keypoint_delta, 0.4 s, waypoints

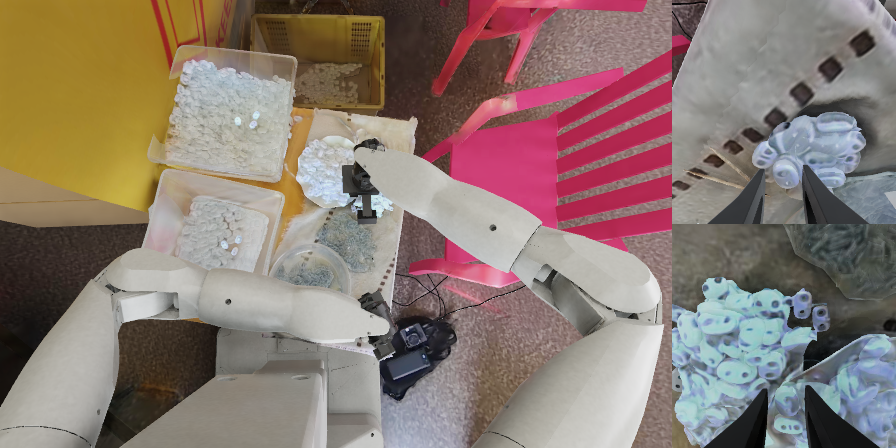R 68 920 248, 0 100 0, -100 0 -3, 23. L 58 938 -49, -10 99 5, -88 -6 -46, 23. Camera 959, 0 99 17, 100 0 0

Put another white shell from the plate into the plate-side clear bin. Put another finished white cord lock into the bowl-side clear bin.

R500500500477501500524500502 L500502499519501510478499488
